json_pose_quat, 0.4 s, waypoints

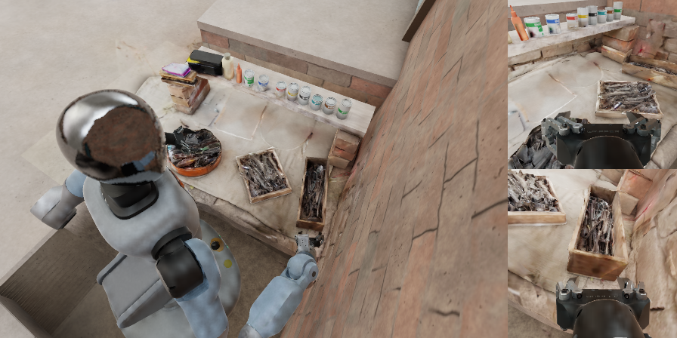R 476 -250 71, 62 35 -70, 69 -66 29, 73. L 304 329 245, 79 -21 -57, -26 -96 -1, 104. Camera 36 -417 1273, 31 41 -86, 79 -61 0
{"right": {"position": [0.476, -0.250, 0.071], "rotation": [0.020, -0.823, -0.412, -0.389], "gripper": 0.073}, "left": {"position": [0.304, 0.329, 0.245], "rotation": [0.057, 0.879, -0.119, 0.458], "gripper": 0.104}}

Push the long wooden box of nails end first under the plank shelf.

{"right": {"position": [0.480, -0.249, 0.067], "rotation": [0.021, -0.822, -0.416, -0.388], "gripper": 0.072}}
